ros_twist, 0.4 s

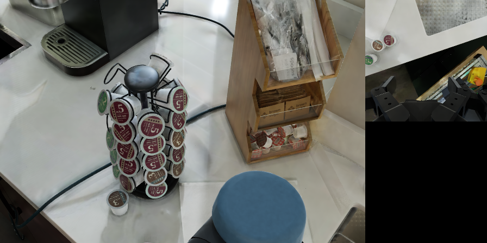R 330 -6 297, -2 0 -100, -68 -73 1, 85. Camera 155 6 906, 60 19 -77, 30 -95 0

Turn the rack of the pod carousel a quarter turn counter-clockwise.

twist: {linear: {x: 0.091, y: 0.071, z: 0.057}, angular: {x: -0.05, y: -0.05, z: -0.08}}
gripper: {position: 0.085}
